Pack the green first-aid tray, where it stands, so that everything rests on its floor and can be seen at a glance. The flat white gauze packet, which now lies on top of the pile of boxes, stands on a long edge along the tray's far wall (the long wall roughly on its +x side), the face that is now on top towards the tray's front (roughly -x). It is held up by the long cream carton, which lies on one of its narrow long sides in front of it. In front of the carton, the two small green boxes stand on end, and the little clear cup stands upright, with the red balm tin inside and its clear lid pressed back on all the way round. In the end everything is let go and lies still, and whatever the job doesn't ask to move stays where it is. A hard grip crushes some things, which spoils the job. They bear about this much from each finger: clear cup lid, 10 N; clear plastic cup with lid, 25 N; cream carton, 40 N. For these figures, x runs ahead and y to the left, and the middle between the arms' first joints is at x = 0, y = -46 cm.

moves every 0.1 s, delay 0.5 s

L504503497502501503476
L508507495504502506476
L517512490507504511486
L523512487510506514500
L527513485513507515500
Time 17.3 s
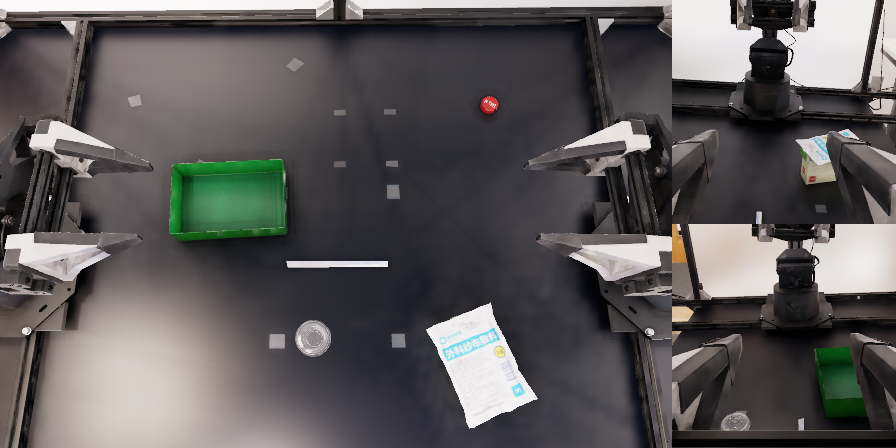C574 R541597283400496501501503600061 L460598284600498498498495400060

L528513484514507515500
L528512484514506514500
L528513484515506514500
L529512485515507513500
L520505490511503507500
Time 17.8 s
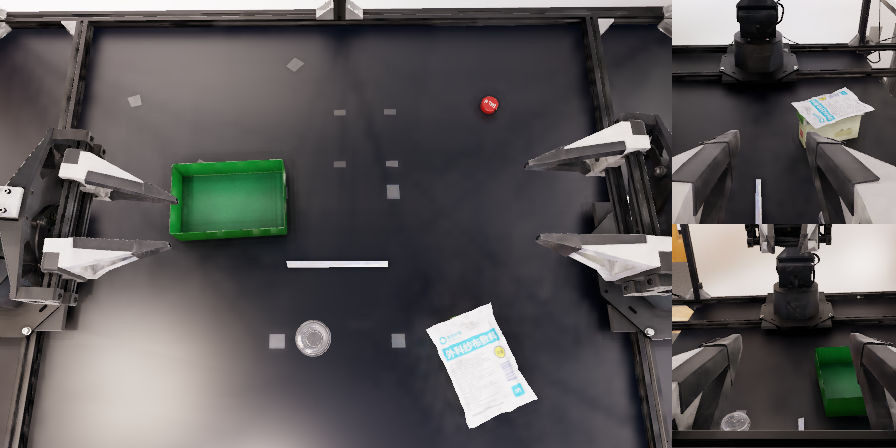C574 R541597283400496501501503600061 L465605280599515493492503400037

L518504490510503506500
L515499493509501503500
L520504489514502504500
L526507486519504505500
L530510484522505506500
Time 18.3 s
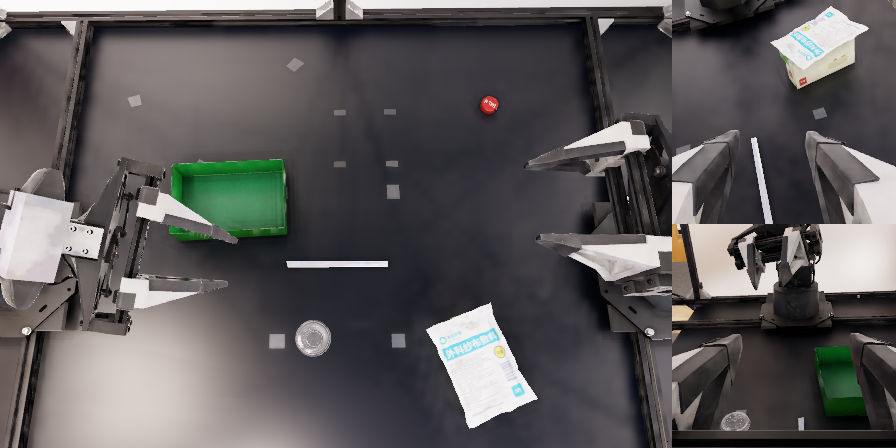C574 R541597283400496501501503600061 L476614273591540488478520404037

L531510484521505506500
L532510485521503505500
L533511484521503504500
L533511483521503502500
L533510484521502500500
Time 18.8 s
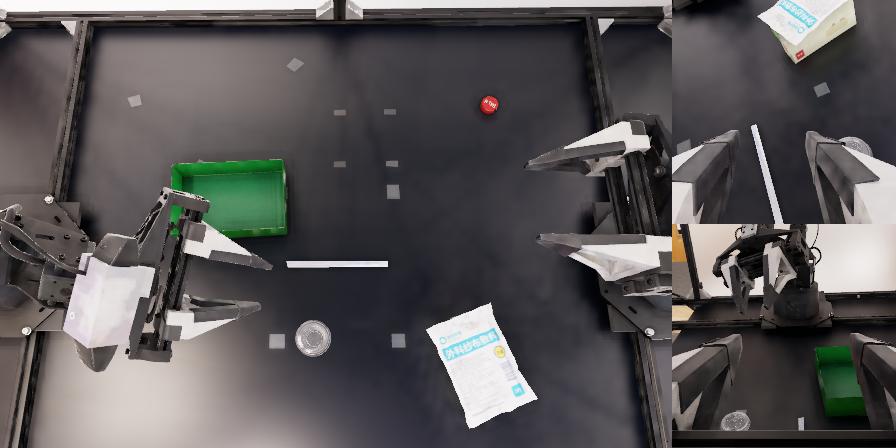C574 R541597283400496501501503600061 L483621268585553493471534411037

L534508484522502497500
L533509484522502496500
L534506484521501494500
L534507483521501493500
L535505483520501491500
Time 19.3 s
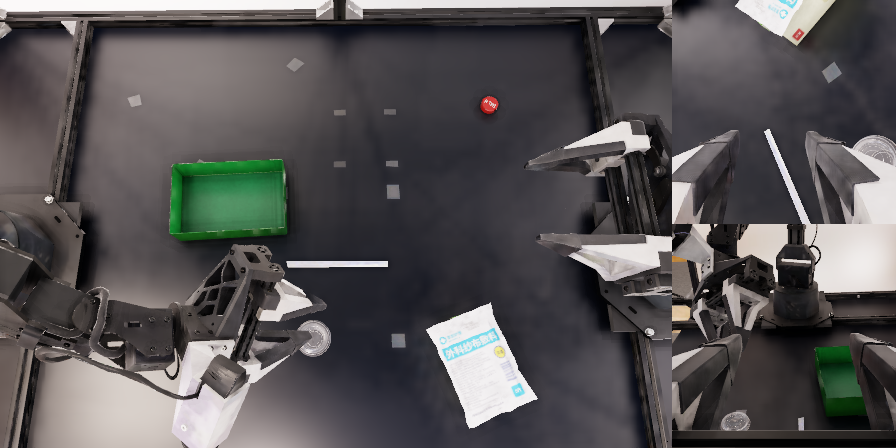C574 R541597283400496501501503600061 L496632261578562507461558429037

L535504483520502489500
L535503483519502488500
L533501484517502487500
L525494488511501488500
L521492491508501489500
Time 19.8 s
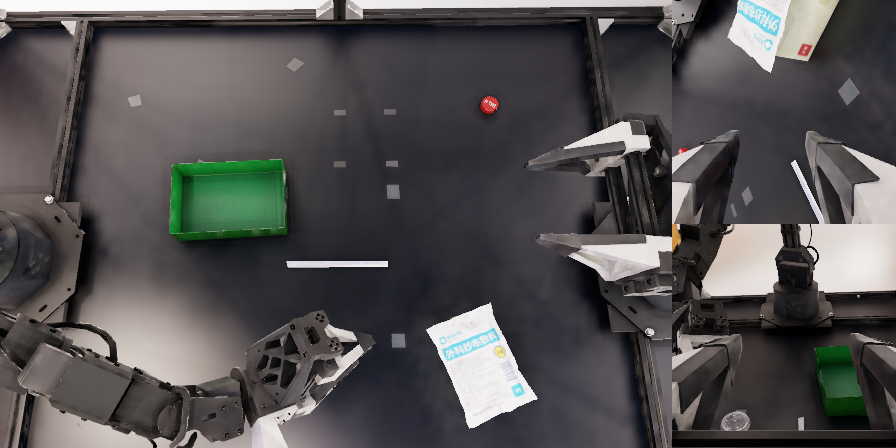C574 R541597283400496501501503600061 L509642253580554525460580454037

L520489491507500488500
L519489492506500489500
L516487492505501490500
L514485493503501491500
L511481495501500492500
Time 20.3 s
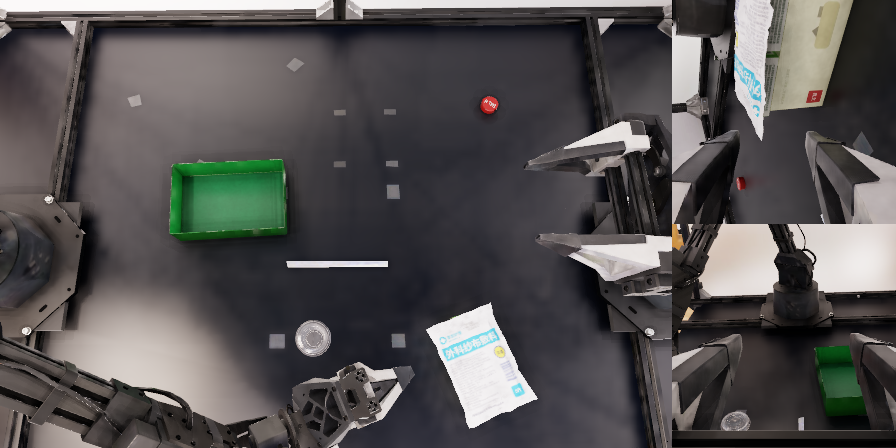C574 R541597283400496501501503600061 L521651247586538534468592480037

L509481496500500492500
L510481496500500491500
L511482496501500492500
L511482495501500491500
L510481495500500492500
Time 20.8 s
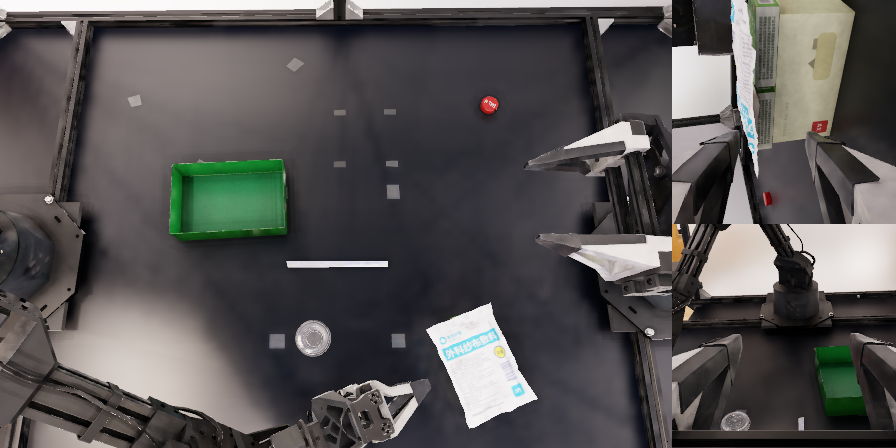C574 R541597283400496501501503600061 L526655244589527535474596491037

L508479497499500493500
L506477498498499494500
L505477499497499494500
L504477499498499494500
L504478500497499494500
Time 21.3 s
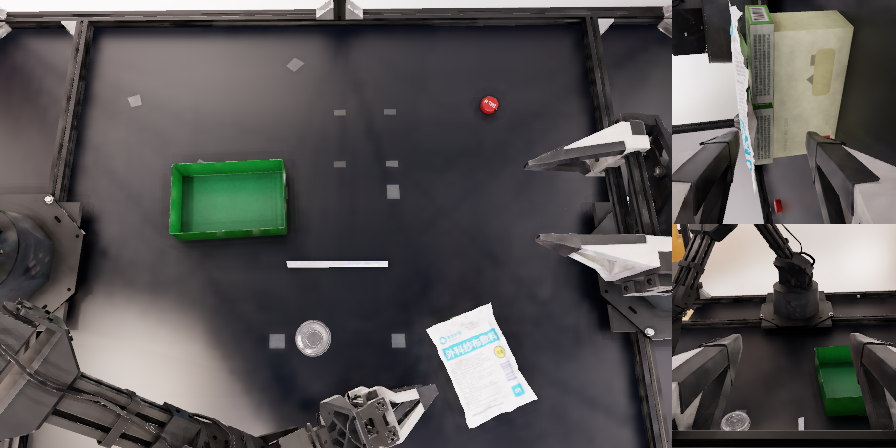C574 R541597283400496501501503600061 L528657243591522536479598495037

L504478500497499495500
L504480499498500496500
L503481499498500496500
L502485500499500497500
L501490500
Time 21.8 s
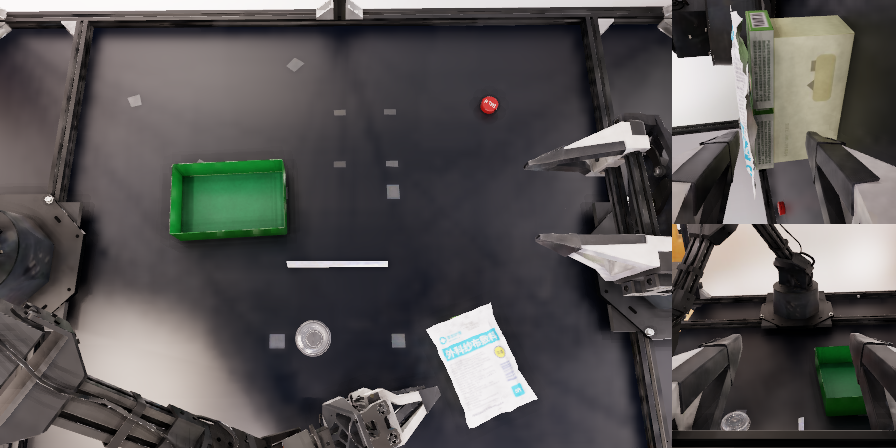C574 R541597283400496501501503600061 L529657242591520536480598496037

L501495500
L501498501
hold
hold
hold
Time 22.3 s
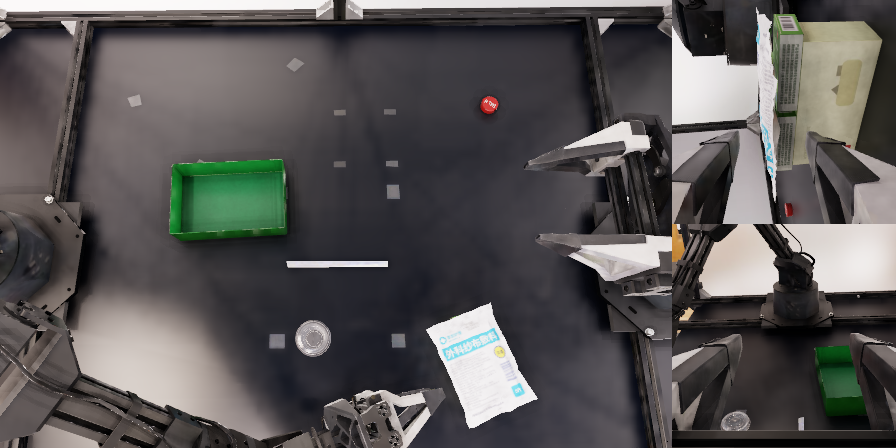C574 R541597283400496501501503600061 L530653242592517536483598494037

hold
L507502504
L512502507
L515505510
L513510512
L511516511
L508517508
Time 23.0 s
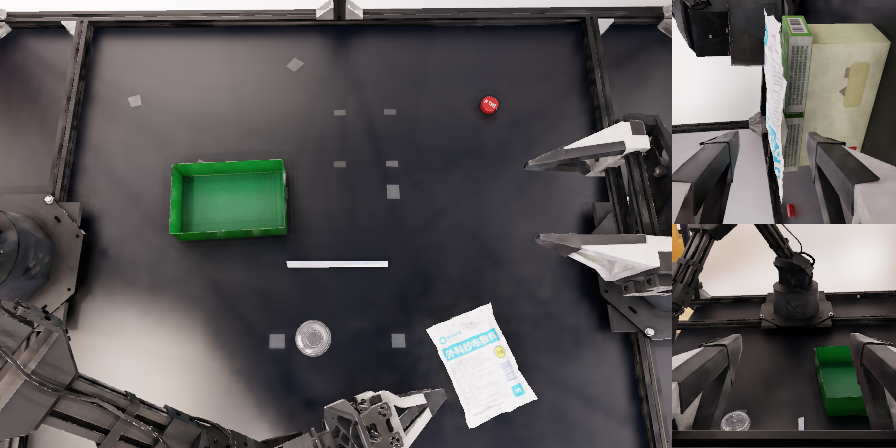C574 R541597283400496501501503600061 L530652242592517535484599494037

L507518507
L507517507
L508517508
L506517508
L503517507
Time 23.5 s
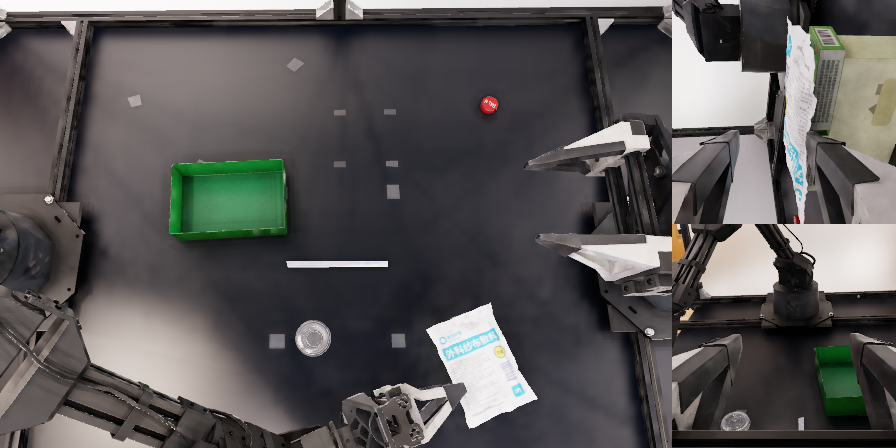C574 R541597283400496501501503600061 L536649244593515535486599493037

L501517505
L500516504
L500515504
L500515504
L500515503
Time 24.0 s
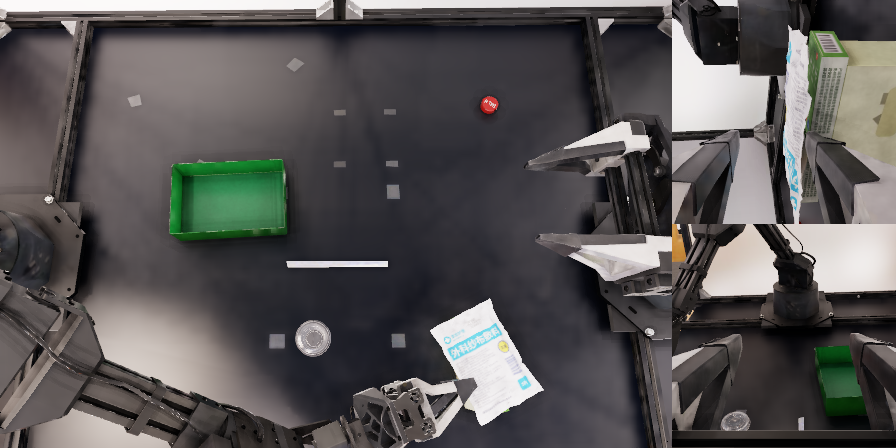C574 R541597283400496501501503600061 L539650245593515535486599493037

L500512504
L500506502
L499503501
hold
hold
hold
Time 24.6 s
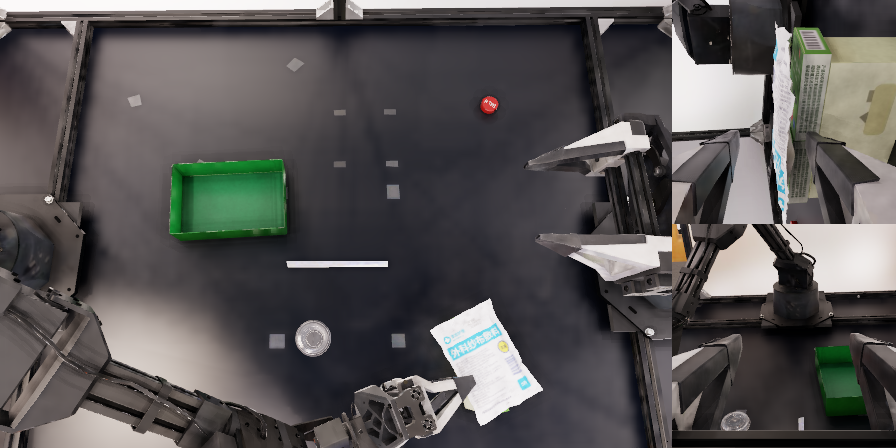C574 R541597283400496501501503600061 L539652246592516535485599494037

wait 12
L500501500499500500494
L501499500499500500494
L500500499499500500488
L500500499499500499488
L500499499500500499488
L500500500500500500488
L500499499500500500490
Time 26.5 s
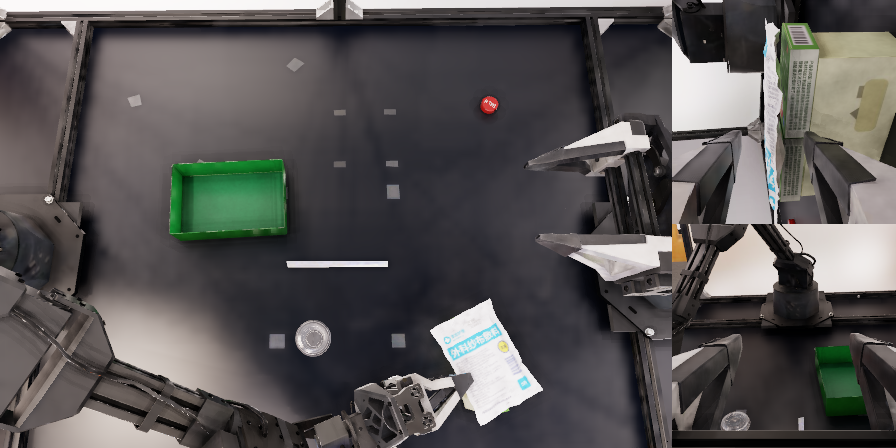C574 R541597283400496501501503600061 L539654246592517535484599494033

L501499500500500500492
L500500499500500500494
L500500500500500500495
hold
hold
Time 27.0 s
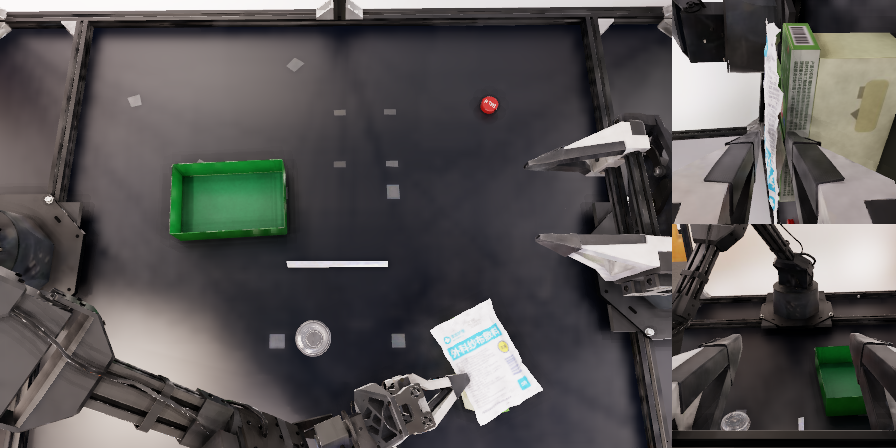C574 R541597283400496501501503600061 L539654246592517535484599494012

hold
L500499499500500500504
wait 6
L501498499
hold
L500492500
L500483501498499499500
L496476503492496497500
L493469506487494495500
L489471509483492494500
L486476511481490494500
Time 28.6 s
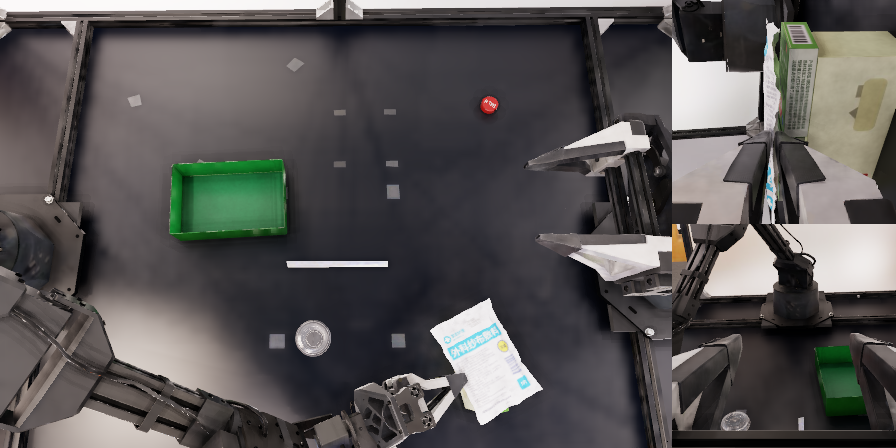C574 R541597283400496501501503600061 L539654246592517535484598494002

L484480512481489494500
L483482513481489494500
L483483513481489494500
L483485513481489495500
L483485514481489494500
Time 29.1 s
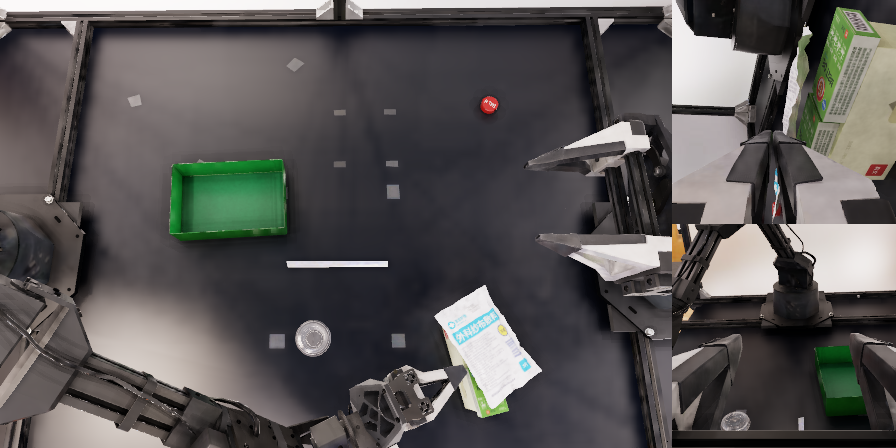C574 R541597283400496501501503600061 L536647249589520540489597478000

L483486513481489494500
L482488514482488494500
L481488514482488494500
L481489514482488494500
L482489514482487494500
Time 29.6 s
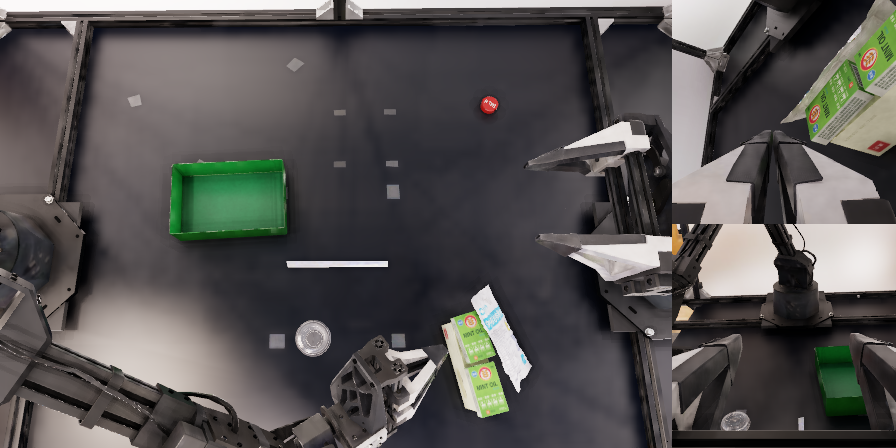C574 R541597283400496501501503600061 L530642255583526549502586449000

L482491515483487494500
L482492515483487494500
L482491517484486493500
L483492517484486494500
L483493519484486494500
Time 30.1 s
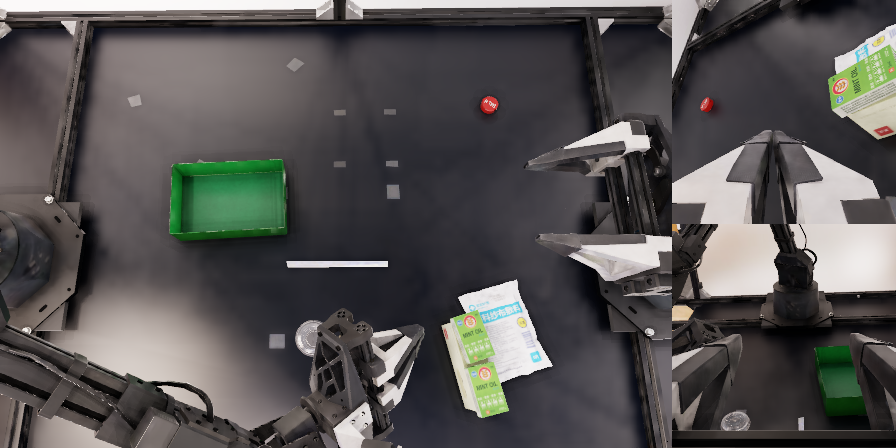C574 R541597283400496501501503600061 L523638260576534555520568429000

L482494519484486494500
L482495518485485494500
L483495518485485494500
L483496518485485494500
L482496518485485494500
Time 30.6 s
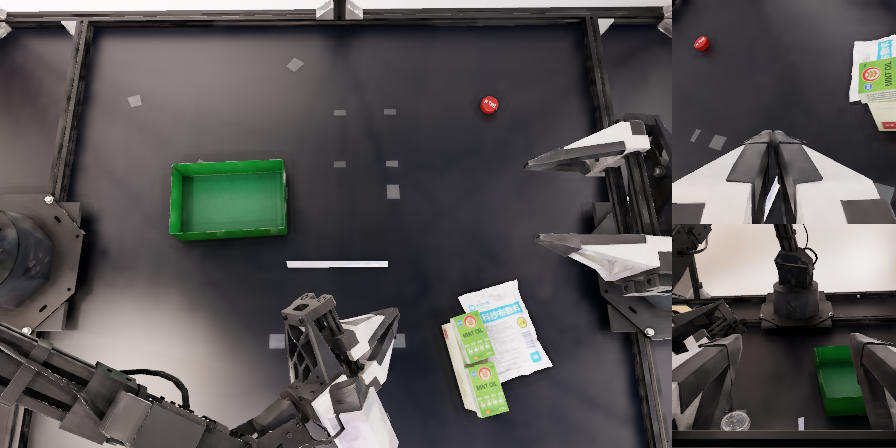C574 R541597283400496501501503600061 L516635265568543559541544420000

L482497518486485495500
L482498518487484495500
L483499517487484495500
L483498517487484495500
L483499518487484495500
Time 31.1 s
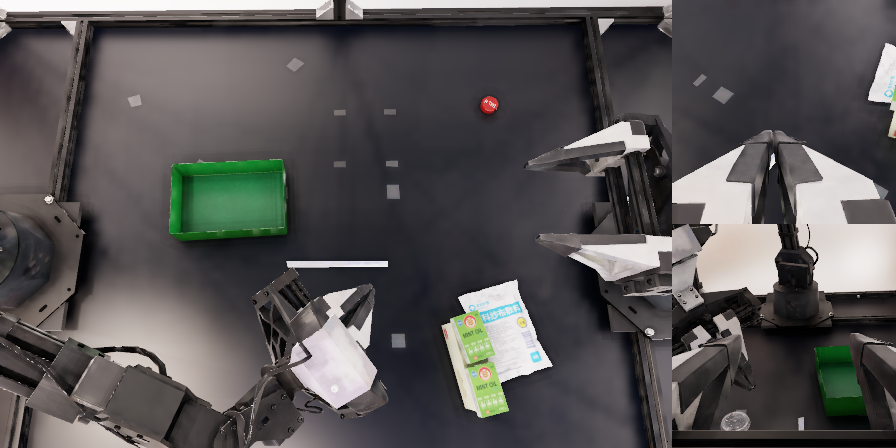C574 R541597283400496501501503600061 L509633271559552561562519424000

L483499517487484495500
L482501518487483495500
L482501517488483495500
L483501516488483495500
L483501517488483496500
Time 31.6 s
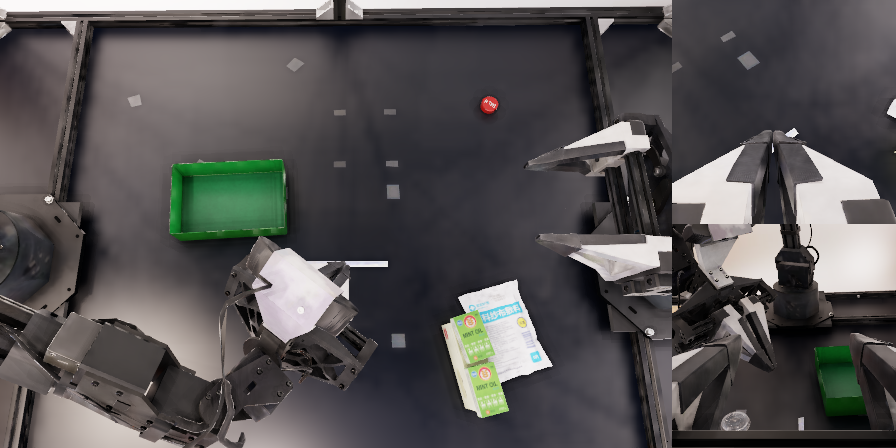C574 R541597283400496501501503600061 L502631277549562562580496440000

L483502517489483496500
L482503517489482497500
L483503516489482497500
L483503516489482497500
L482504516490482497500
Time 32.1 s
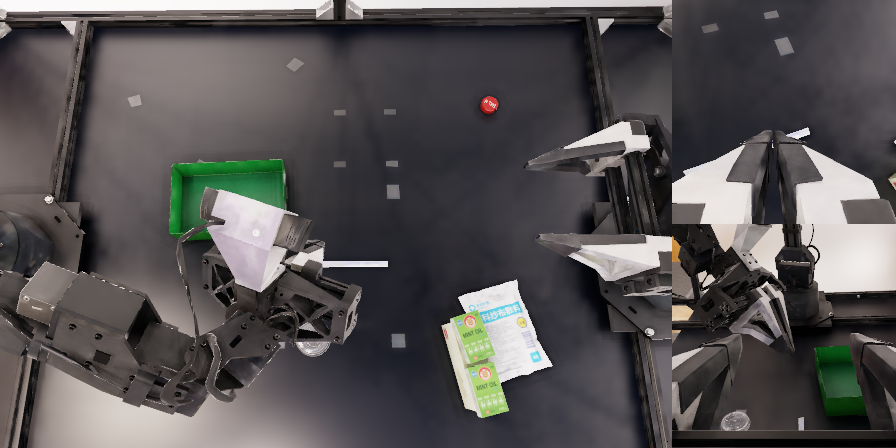C574 R541597283400496501501503600061 L495630282539571559591478466000

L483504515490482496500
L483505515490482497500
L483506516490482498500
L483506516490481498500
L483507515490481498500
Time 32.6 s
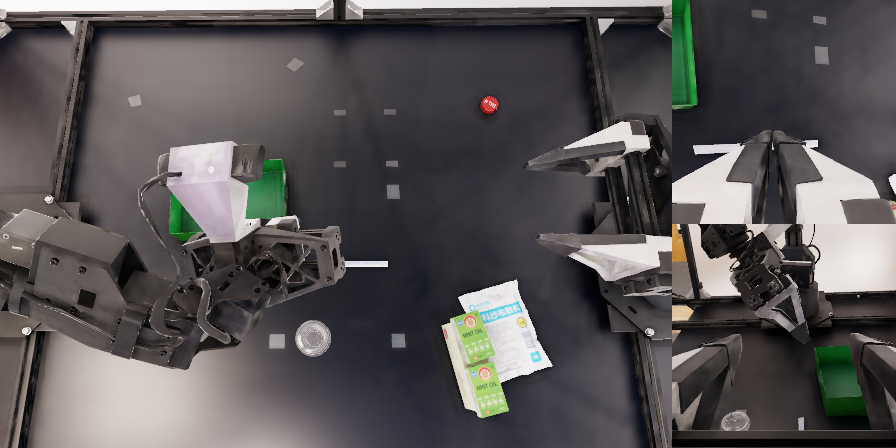C574 R541597283400496501501503600061 L489629288529579554594467498000

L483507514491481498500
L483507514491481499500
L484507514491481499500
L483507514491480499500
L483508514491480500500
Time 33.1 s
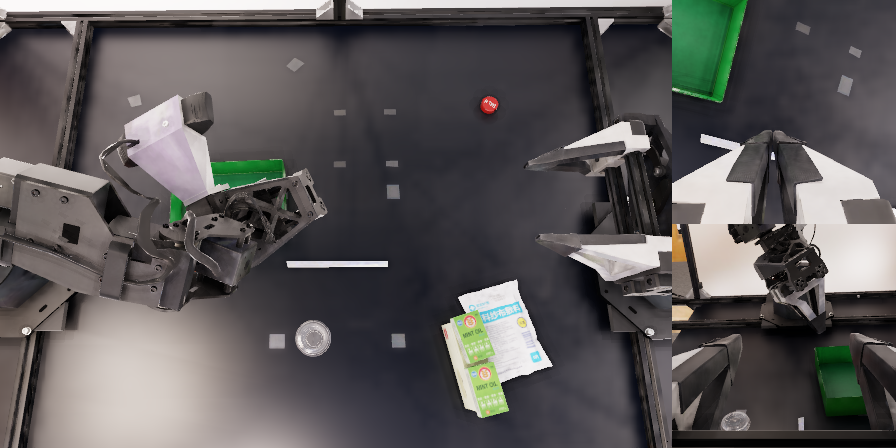C574 R541597283400496501501503600061 L482629294520586547587463531000

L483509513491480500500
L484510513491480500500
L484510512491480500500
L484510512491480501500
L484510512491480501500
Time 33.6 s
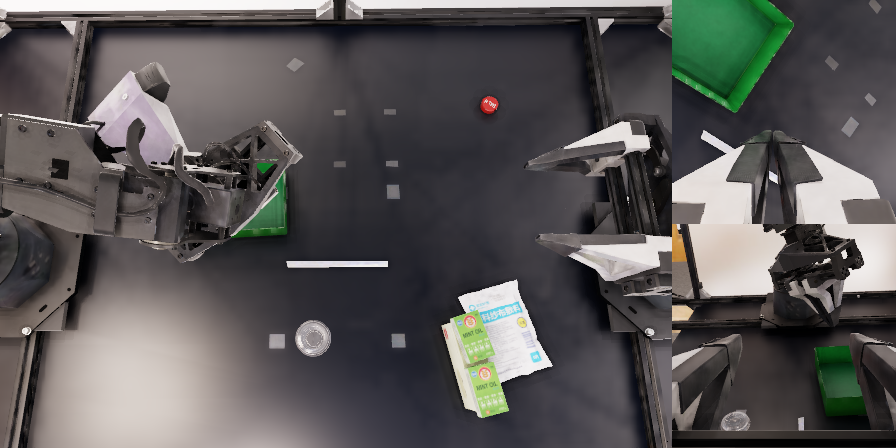C574 R541597283400496501501503600061 L476630299511592538571466561000

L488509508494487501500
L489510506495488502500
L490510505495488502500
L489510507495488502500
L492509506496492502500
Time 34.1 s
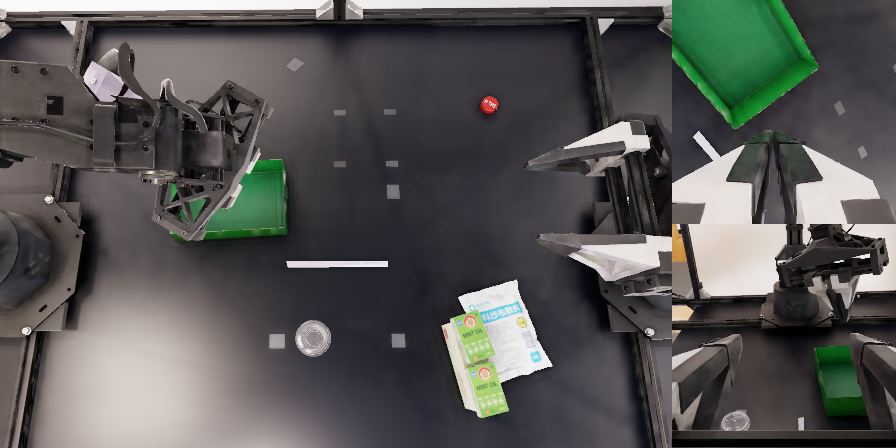C574 R541597283400496501501503600061 L471631304504596527547475584000

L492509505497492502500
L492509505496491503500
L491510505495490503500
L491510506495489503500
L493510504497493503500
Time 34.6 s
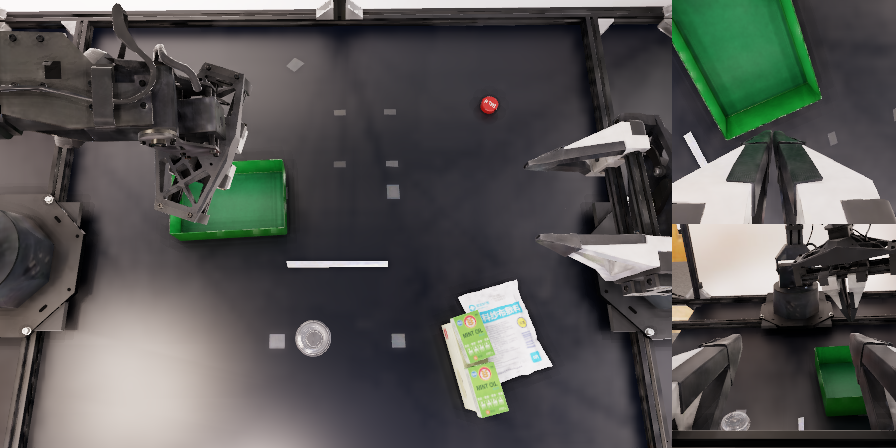C574 R541597283400496501501503600061 L468633307500598520530481593000

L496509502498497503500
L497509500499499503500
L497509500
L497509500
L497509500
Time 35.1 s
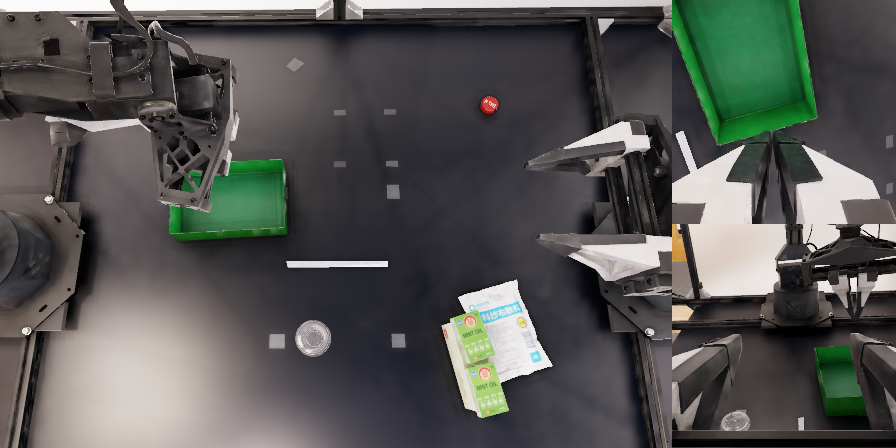C574 R541597283400496501501503600061 L465633309498599514517486598000

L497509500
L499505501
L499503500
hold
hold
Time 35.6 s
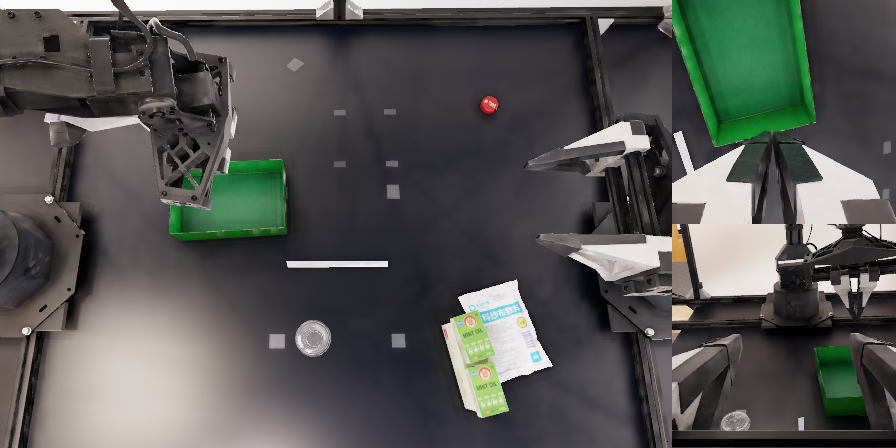C574 R541597283400496501501503600061 L465634309497599514515487598000

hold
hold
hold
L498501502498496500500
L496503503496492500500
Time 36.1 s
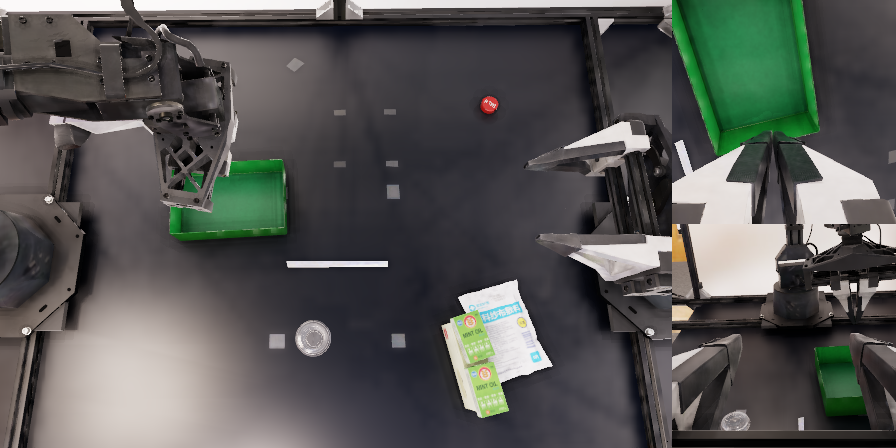C574 R541597283400496501501503600061 L464636309495599513516488598000

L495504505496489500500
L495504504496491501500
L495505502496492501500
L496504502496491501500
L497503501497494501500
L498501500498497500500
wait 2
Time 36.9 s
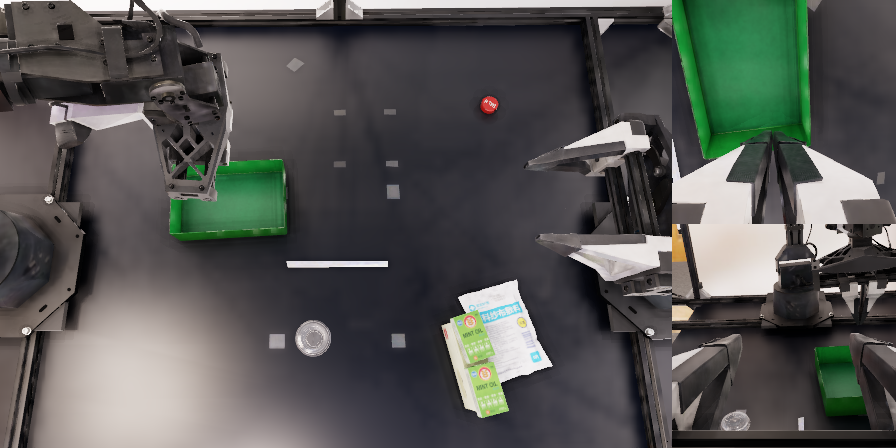C574 R541597283400496501501503600061 L463637311493599508504492600000

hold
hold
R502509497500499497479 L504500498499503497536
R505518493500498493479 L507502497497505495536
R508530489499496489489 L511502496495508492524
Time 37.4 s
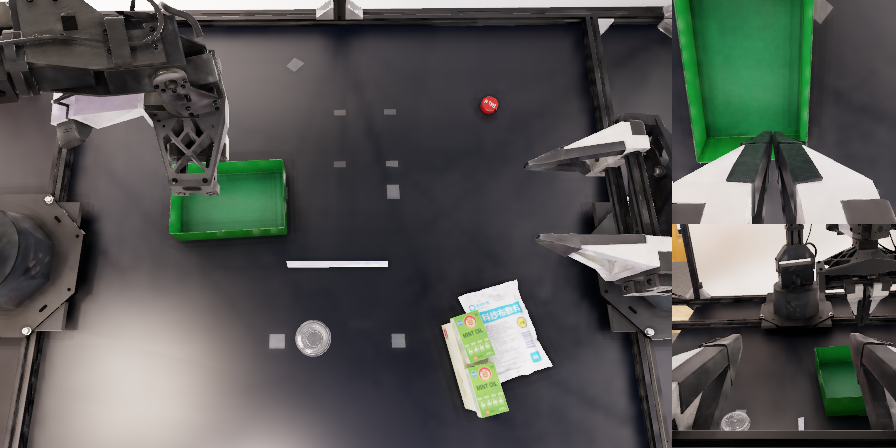C574 R541597283400496501501503600061 L462638312492600505497495600000

R510538484498494486500 L514502495494510489506
R510537485499495486500 L513502495495509489500
R511539485500494484500 L515502494495509488500
R511540485500494483500 L517501493495510487500
R510535487500495486500 L515500495496509488500
R510536486501495485500 L516500494497510487500
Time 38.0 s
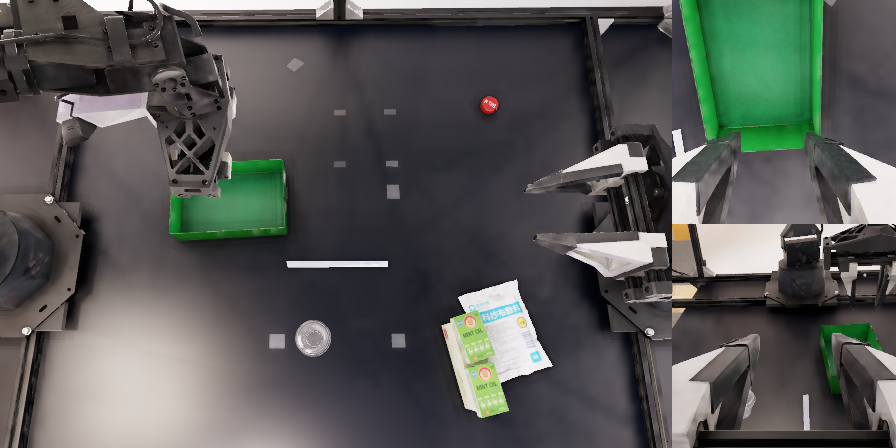C574 R542603281400504498498503600041 L464639310498600500504500600035

R511538485502495482500 L519501493497511485500
R509530488501496486500 L516499494498508487500
R510533488503496484500 L518500494498509486500
R511538487505495481500 L522501492499511484500
R512541485506494478500 L526503491500512482500
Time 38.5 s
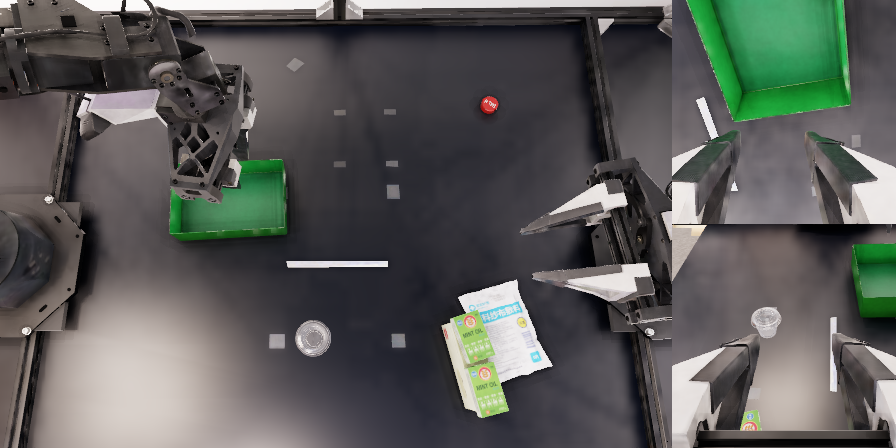C574 R547618276404526490491504599041 L471642308514599491520506598035

R511538486506494478500 L527504490501512481500
R509532488506494479500 L528507489503512482500
R509529489506494480500 L530508489505512482500
R509528488506495479500 L531508487507512482500
R508527487506495479500 L531509486509511483500
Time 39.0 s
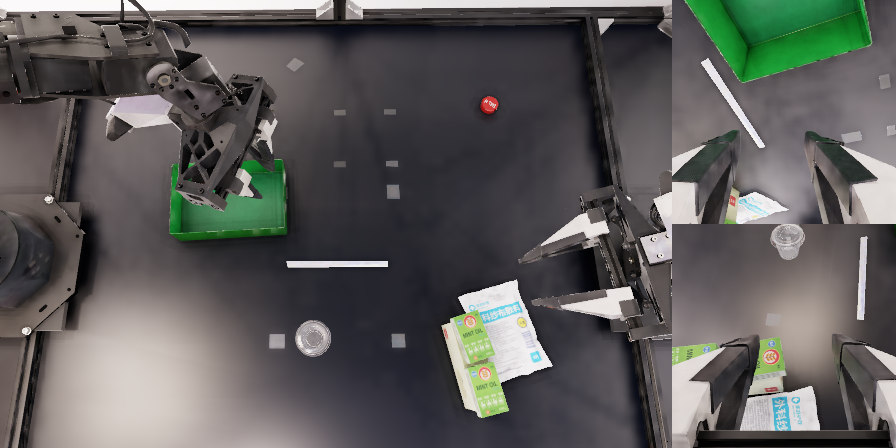C574 R551633270415549484485506599041 L479643305532593484537503593035

R508526488507495479500 L531509485511510484500
R508525489507495480500 L531509485513510485500
R508524490507495480500 L531509486515509487500
R509524489507495480500 L530508488516508488500
R507518491506496485500 L531508487518508489500
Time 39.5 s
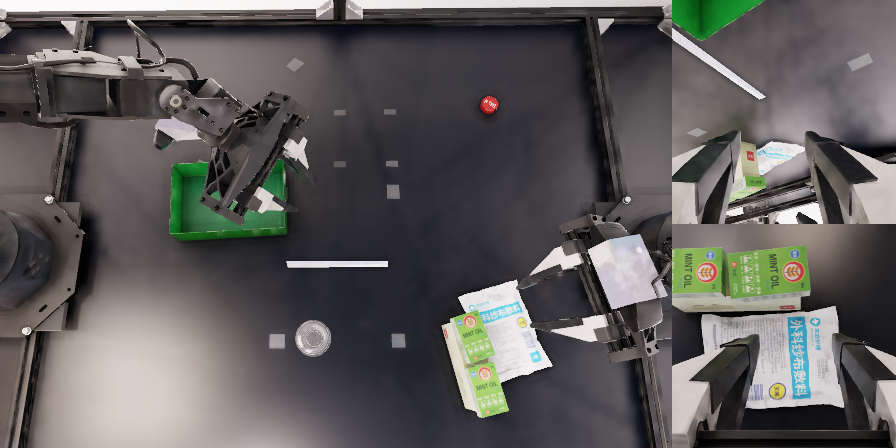C574 R556648265437576484478503598041 L491646301554583483553483583035

R505512493505496489500 L531507487519507490500
R502505496503498494500 L532506487520506492500
R501500497 L534502488521506492500
R501499498 L534500489523506493500
R500498498 L532499489522506495500
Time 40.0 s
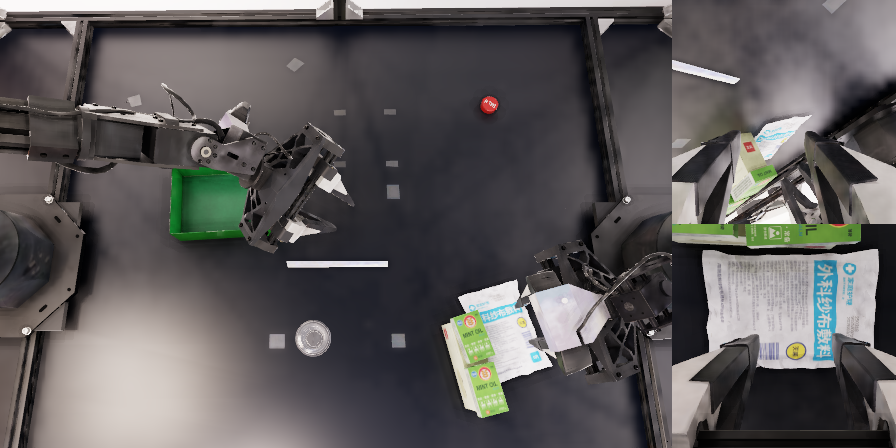C574 R560659262465593490473500596041 L503651296568573491558454568035

R500498498 L525496491515503497500
R499498499 L521497494511500498500
L520496494510499498500
L518496494510500498500
L516495493509501498500
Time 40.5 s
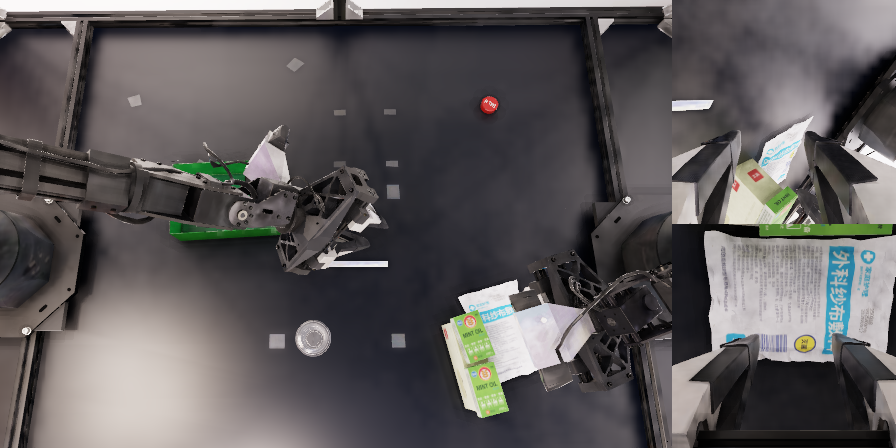C574 R561662260473596492470499596041 L515656291574567505558431543035

L515493494508501498500
L514493495508501498500
L514493495508501498500
L514492494508502498500
L512492494506502499500
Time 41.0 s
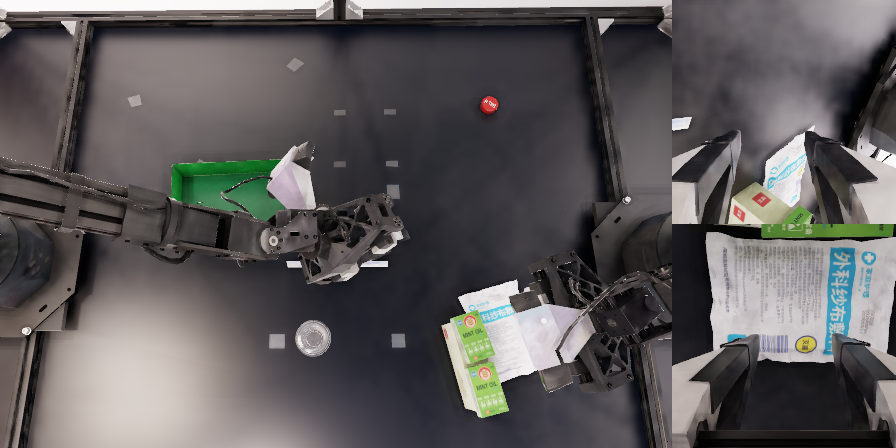C574 R561662260472596492470499595041 L521659289575565516559425530035

L509491495504502498500
L507490497502501498500
L506490497502501498500
L507490497502501498500
L507490497502501498500
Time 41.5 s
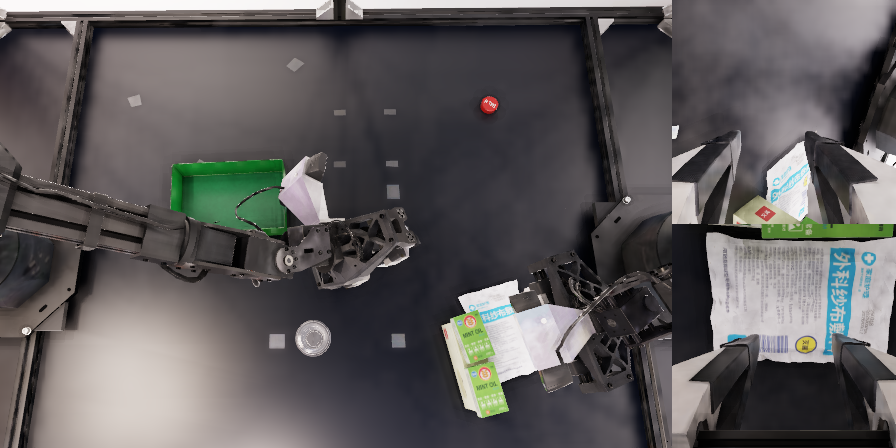C574 R561662260472596492470499595041 L525660288574563522559423522035

L505491496
L502495498
L501496500
L501496500
L501497500
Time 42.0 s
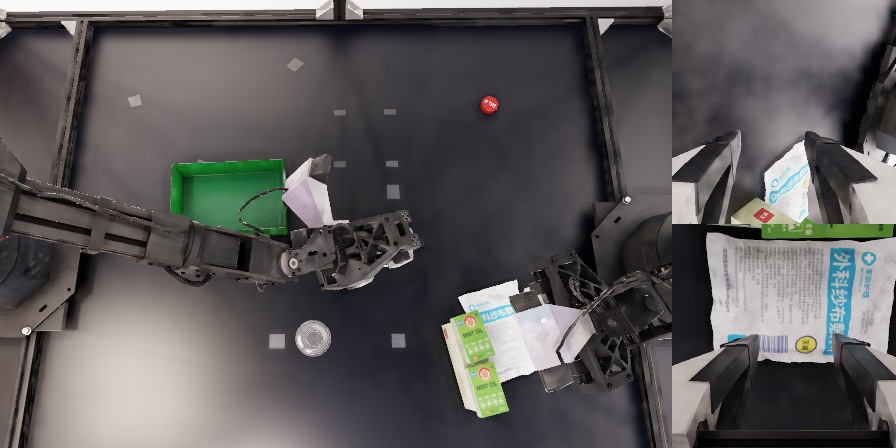C574 R561662260472596492470499595041 L526660288574563523559422520035

L501498500
L501498499
hold
hold
hold
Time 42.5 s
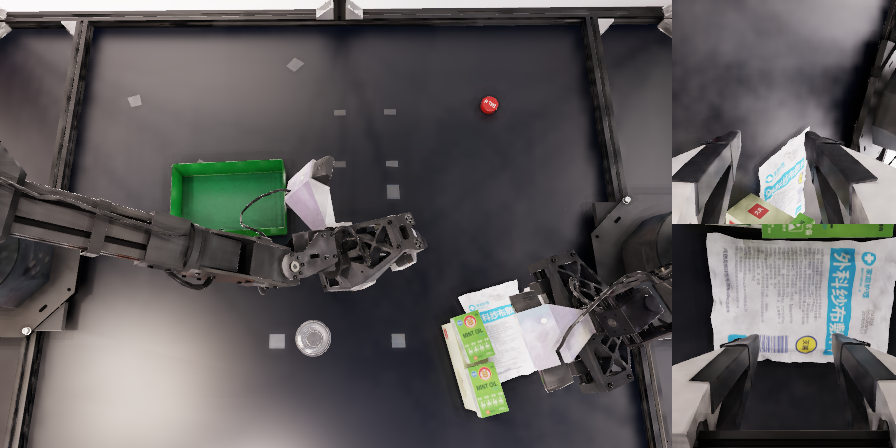C574 R561662260472596492470499595041 L526659287575562523559422519035

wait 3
R499502500
R497505499
R496507500
R495508500
R495508501
R495508502
R495506501
R495507502
R495507502500501500500
R494507501
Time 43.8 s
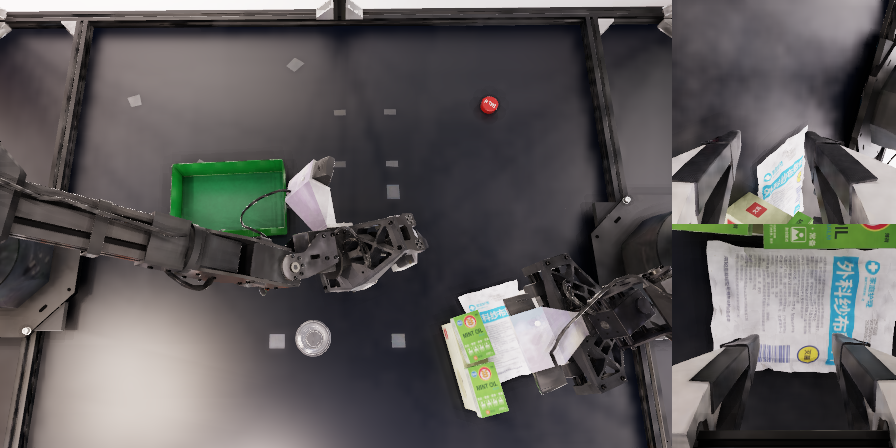C574 R560663260472596492470499595041 L527658287575562523559421519035

R496506501
R498505501
R498504501
R499505502
R500506502
